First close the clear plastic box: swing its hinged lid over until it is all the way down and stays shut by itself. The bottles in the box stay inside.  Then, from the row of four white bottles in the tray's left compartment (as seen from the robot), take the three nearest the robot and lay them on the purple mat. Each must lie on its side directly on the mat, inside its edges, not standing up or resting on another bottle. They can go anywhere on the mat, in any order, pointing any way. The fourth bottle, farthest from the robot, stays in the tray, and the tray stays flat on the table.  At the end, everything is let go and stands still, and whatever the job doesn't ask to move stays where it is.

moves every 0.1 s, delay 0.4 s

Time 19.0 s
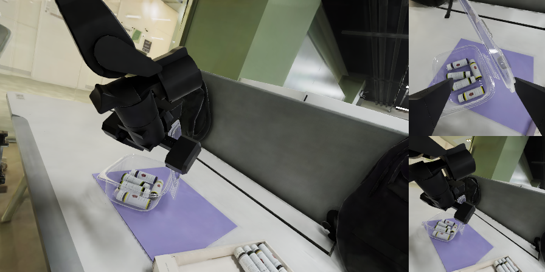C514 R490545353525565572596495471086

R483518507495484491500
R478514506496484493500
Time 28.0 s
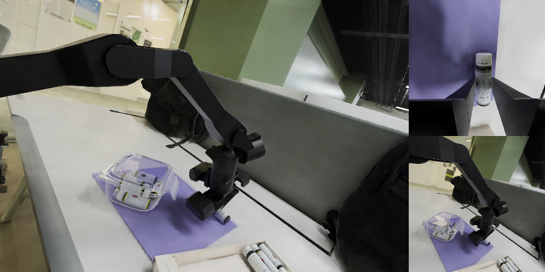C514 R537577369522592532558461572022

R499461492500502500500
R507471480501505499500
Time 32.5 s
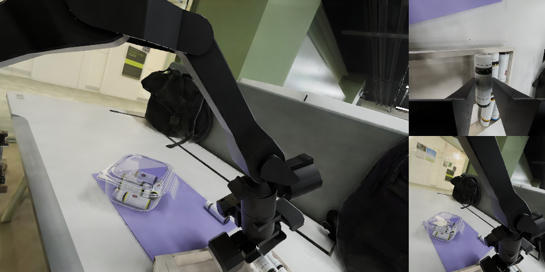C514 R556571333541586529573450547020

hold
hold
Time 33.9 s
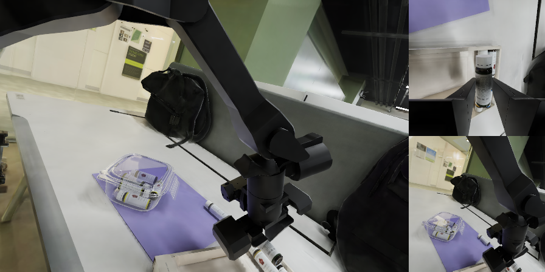C514 R554563333541586529572450547020

R460507547491485510500
R465513539492488509500
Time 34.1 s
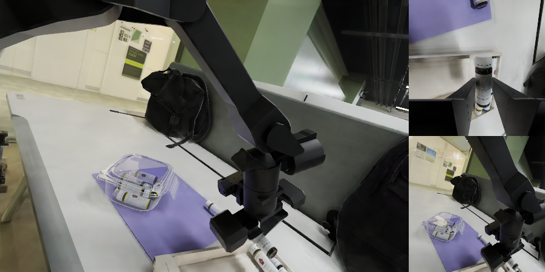C514 R551563337537588529572453551020

R471516532493490508500
R485523518496494505500
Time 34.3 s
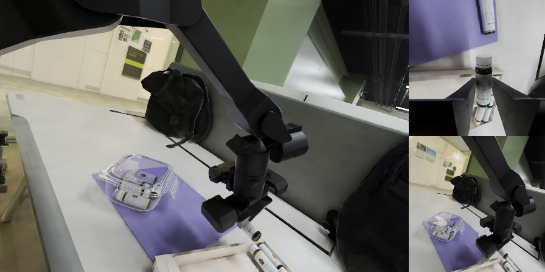C514 R544563346528592527569461561020

R494529508499497502500
R500527501
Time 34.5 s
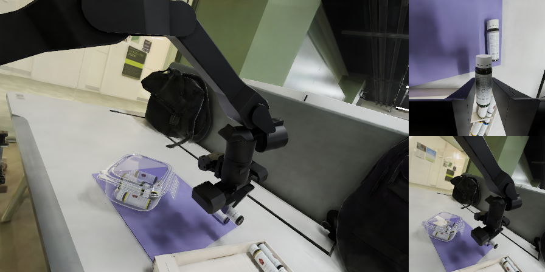C514 R536564355519595524565470570020

R501519500
R500509500
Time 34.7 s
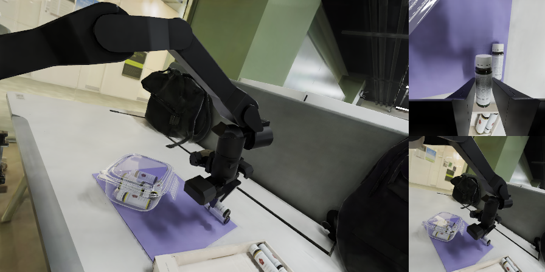C514 R531568361513597521562476575020

R499503500
hold
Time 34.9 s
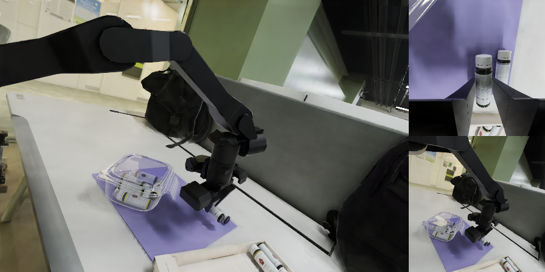C514 R530573361512597520561477576020

hold
hold
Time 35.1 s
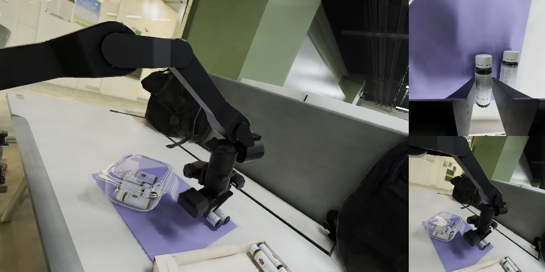C514 R530576361512597521561477576020

hold
R501500500500500500514
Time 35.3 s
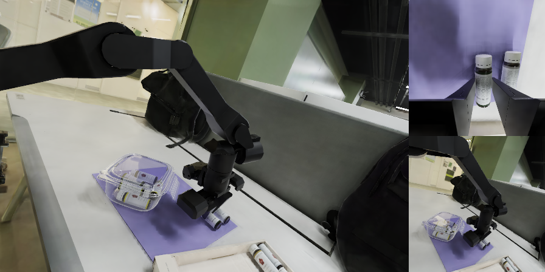C514 R530577361512597520561477576020

R500500500499500500511
R500491500500500500507
R499485500
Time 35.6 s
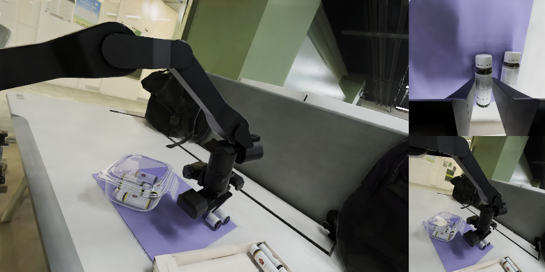C514 R530577361512597521561477576020

R503472496501502499500
R507463492501503498500
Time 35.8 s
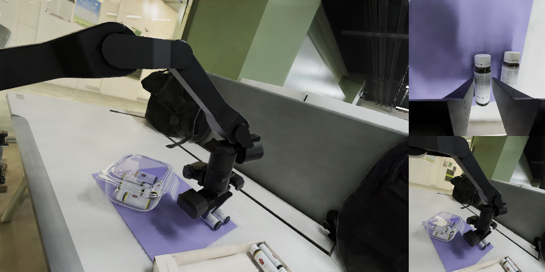C514 R530577361512597521561477576030

R517471480503507496500
R526481471505510493500
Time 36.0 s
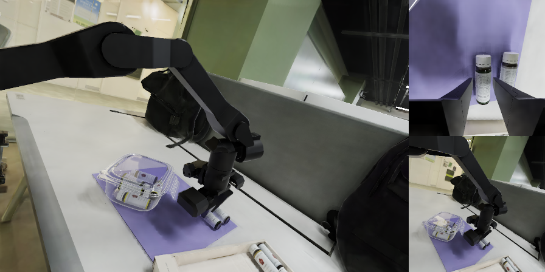C514 R530575361512597520561477576030

R536493461507514491500
R540497457508515490500
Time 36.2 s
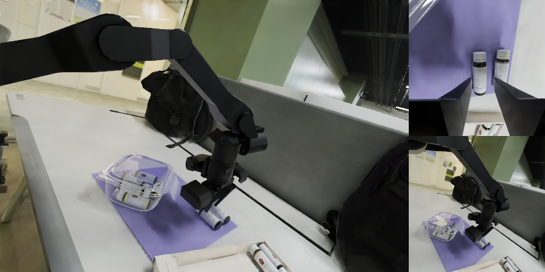C514 R531569361513597521561476575031

R539498459508514491500
R536499461508513491500
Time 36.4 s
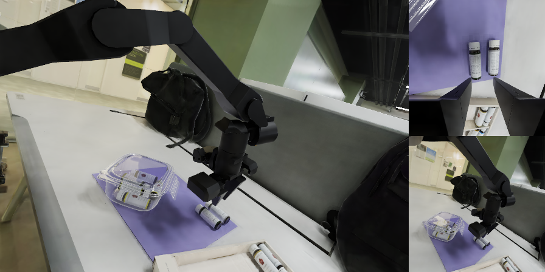C514 R535563357517596523564472571031

R527499472506510494500
R519499480504507496500
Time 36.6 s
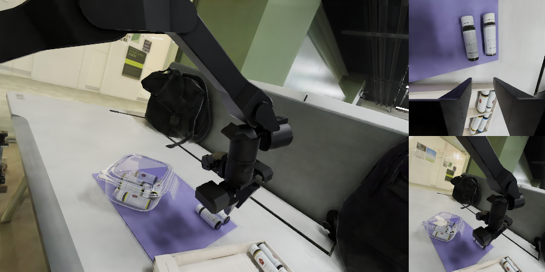C514 R542562349526593525568464563031

R508500492502503498500
R502501498
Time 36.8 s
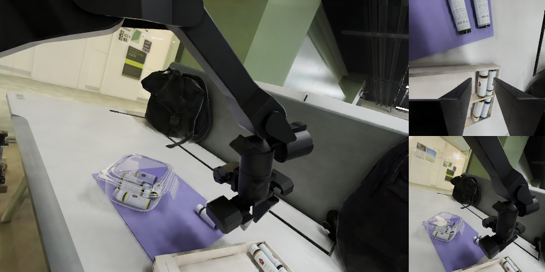C514 R550562340535590527572456554031

hold
hold
